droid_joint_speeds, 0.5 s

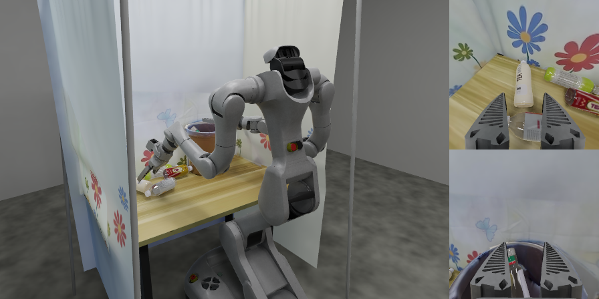R joints -71 -14 -11 -114 14 -24 -2, 561 -119 320, 97 25 -8, 25 -97 0, 99. L joints 63 -3 -10 -110 -31 73 42, 462 329 99, 59 26 -77, 40 -91 0, 99. Base. Camera -1076 865 820, 78 -52 -34, -55 -83 0

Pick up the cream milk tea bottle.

[-0.15, -0.05, 0.09, -0.39, 0.05, -0.22, -0.03, 0.09, -0.08, 0.12, 0.06, 0.37, 0.07, -0.28, -0.14, 0.16, 0.000, 0.000, 0.000]
